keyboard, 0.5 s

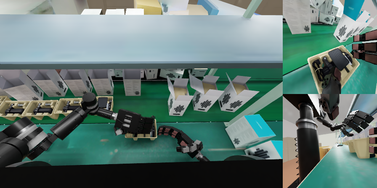R 202 795 208, -59 -75 31, -71 66 26, 117, tips -39 84 166, 66 210 227, 65 235 200, 61 256 169. L -18 784 337, 32 81 -49, -89 8 -46, 90, tips -30 -95 160, 6 -191 194, -2 -214 170, -1 -233 140. Base. Camera 938, 1 79 61, 100 -1 0

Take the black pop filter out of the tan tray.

L> x1 B 23 -7 -0.6
